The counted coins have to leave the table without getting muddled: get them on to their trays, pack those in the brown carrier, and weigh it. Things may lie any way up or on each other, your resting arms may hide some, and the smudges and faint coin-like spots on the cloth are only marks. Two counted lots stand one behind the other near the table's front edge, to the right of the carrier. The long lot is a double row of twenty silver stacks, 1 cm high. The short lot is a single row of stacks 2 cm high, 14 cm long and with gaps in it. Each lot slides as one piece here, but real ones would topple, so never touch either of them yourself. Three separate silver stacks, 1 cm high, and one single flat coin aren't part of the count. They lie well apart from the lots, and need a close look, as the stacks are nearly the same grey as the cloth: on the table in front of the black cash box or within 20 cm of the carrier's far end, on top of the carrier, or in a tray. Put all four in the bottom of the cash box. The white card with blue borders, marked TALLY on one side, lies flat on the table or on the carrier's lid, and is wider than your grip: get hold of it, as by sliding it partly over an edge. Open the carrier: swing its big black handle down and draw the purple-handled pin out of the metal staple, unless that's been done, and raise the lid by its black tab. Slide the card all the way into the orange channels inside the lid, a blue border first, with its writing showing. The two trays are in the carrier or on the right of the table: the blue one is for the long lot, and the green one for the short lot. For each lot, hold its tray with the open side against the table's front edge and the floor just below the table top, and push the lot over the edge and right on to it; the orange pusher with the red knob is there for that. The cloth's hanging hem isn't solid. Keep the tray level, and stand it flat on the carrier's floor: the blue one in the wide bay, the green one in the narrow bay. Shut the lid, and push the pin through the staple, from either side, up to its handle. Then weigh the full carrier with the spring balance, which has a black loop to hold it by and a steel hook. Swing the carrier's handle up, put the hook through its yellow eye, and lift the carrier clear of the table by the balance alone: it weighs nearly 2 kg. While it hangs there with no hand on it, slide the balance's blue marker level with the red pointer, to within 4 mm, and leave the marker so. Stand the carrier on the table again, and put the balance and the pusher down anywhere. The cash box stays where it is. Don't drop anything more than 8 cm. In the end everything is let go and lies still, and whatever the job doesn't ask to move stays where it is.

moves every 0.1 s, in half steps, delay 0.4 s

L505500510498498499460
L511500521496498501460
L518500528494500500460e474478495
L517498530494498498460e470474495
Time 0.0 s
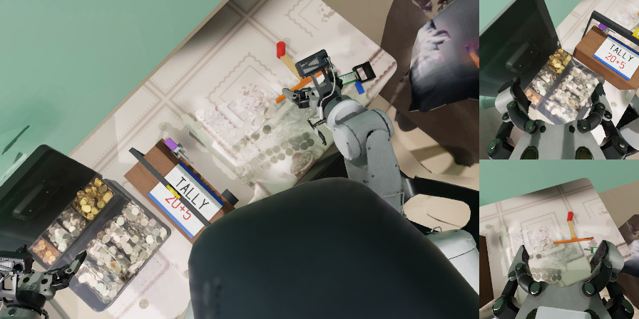C581 R539704338464558573588496547121e589701227 L392703232506561579600500493121e445661128

L520502527492500497468
L520502527494500500481
L518500528494498500494
L514500524
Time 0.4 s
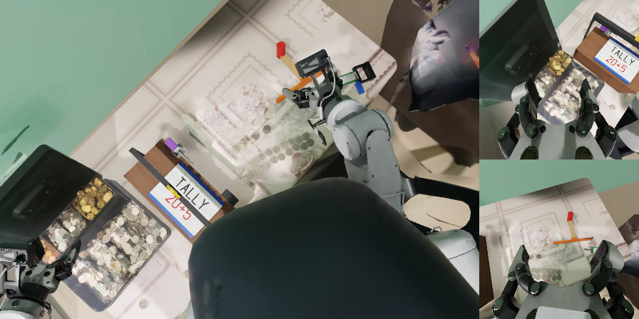C581 R539704338464558573588496547121e589701227 L393703236503563578600499496072e443660128

L516498527496500499500
L514500526494498500500
L519498530494500500500
L519498530494498498500
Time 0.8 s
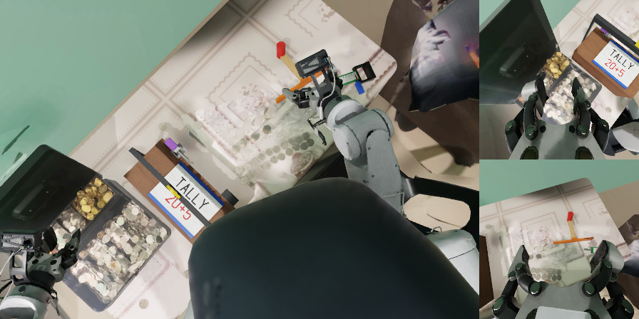C581 R539704338464558573588496547121e589701227 L396703241502566575600498498047e438658129

L517498530494498498500
L518498528496500501500
L517498530496500501500
L516500525496498501500
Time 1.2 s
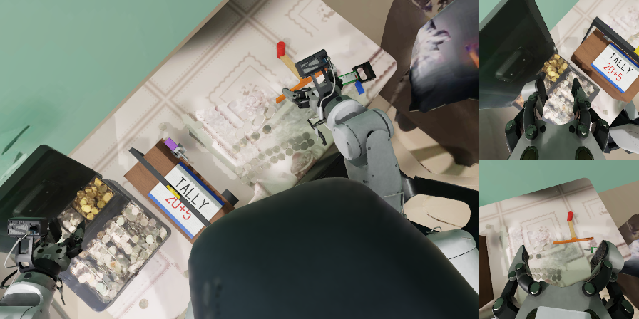C581 R539704338464558573588496547121e589701227 L398704246501570572600498501047e434659131

L516498527494498498500
L516498527494500498500
L517496530496500501500
L518500528494498500500
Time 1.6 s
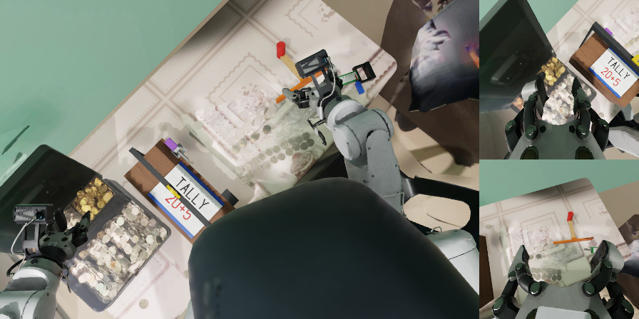C581 R539704338464558573588496547121e589701227 L401704251500572569600498503047e429659134

L518500528494500500500
L517498530494500500500
L515498529494498498500
L516498525
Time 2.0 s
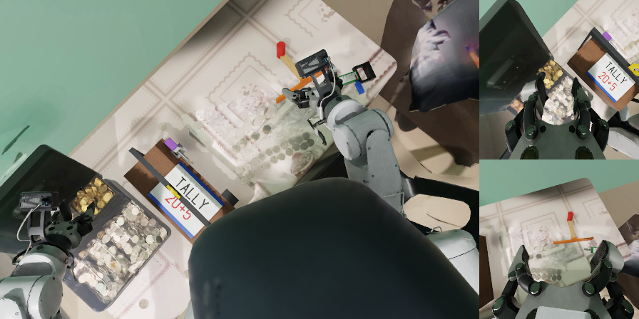C581 R539704338464558573588496547121e589701227 L403704256499575566600497505047e423660138

L514500524496498501500
L514500526494498500500
L515498529494500500500
L513500528494498500500
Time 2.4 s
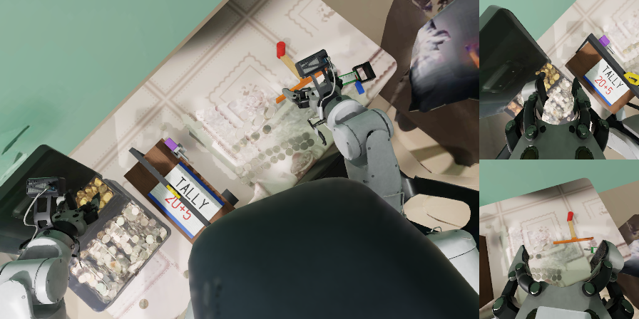C581 R539704338464558573588496547121e589701227 L406704261498578563600496507047e416659144

L514500526494498500500
L516500527494498500500
L514498526494498500500
L513498524
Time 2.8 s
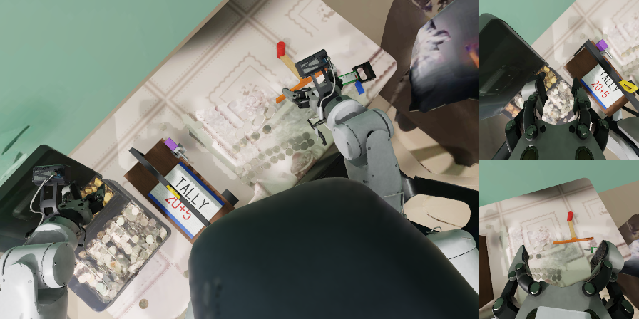C581 R539704338464558573588496547121e589701227 L409704266497580560599496510047e410658150

L512498526496500501500
L514500526494498500500
L513498528494498500500
L513498528494498500500
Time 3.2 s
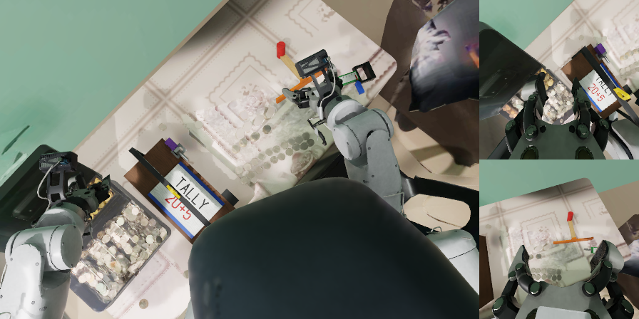C581 R539704338464558573588496547121e589701227 L412704272497583556599496512047e403656158

L512498530494498500500
L512496530496496499500
L514496531496496499500
L514498526e493502542
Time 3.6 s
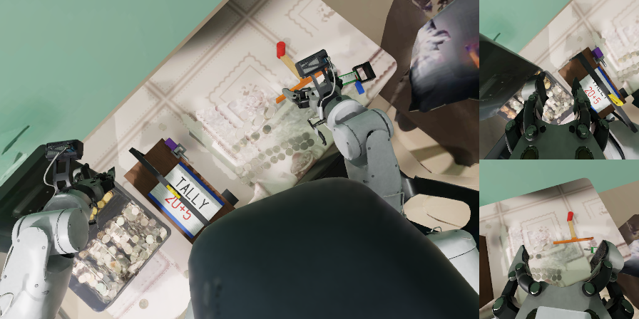C581 R539704338464558573588496547121e589701227 L414704276496585552599496514047e400656167

L514498526496498499500e491498542
L510500525494498500500
L512500530494498500500
L514502531494496498500
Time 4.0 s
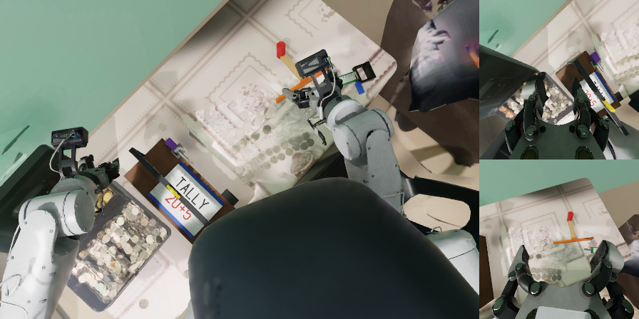C581 R539704338464558573588496547121e589701227 L417704282495587549599496516047e399659176

L515500529494496498500e494492547
L515500529e492484546
L509500529495498502500
L510502525494498500500
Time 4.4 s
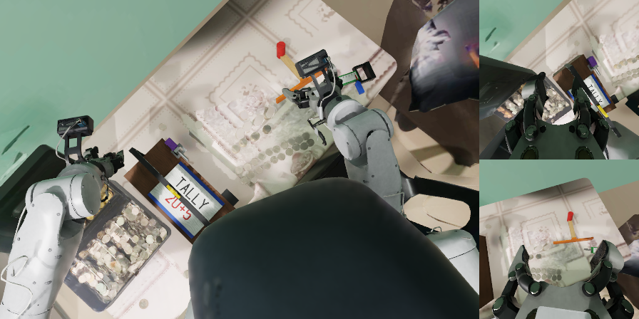C581 R539704338464558573588496547121e589701227 L419704287495589545598497518047e398660184

L514504524496498499500
L513510524496498499500e496486535
L513514524494498500500e494480538
L506512524495496502500
